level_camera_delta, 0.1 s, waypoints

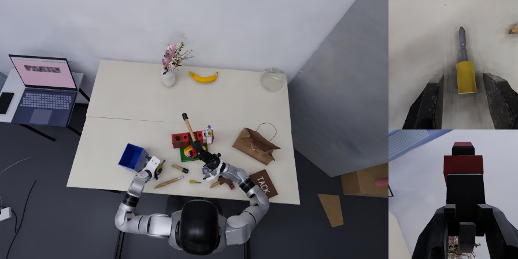R 31 880 227, -78 -48 40, 57 -81 15, 26. L -174 1100 207, 34 81 48, 83 -2 -56, 32. Camera 1124, 1 93 35, 100 -1 0

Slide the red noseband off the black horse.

R501500500500501500474 L501500499500499500501
